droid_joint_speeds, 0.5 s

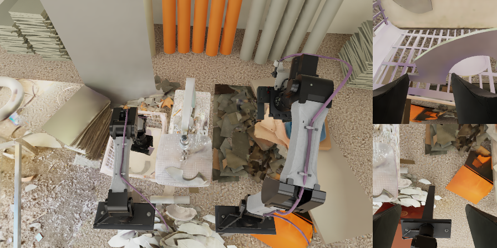R joints -11 86 109 -88 -6 -10, 274 -271 814, 43 2 -90, 0 -100 -2, 87. L joints 3 166 94 -22 -2 -78, 391 223 241, -6 4 -100, 99 -15 -6, 56. Camera -123 7 1436, 50 0 -86, 3 -100 1

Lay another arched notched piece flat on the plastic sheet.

[0.00, 0.00, 0.00, 0.00, 0.00, 0.00, 0.00, -0.03, 0.44, 0.42, 0.13, -0.06, -0.13, 0.82]
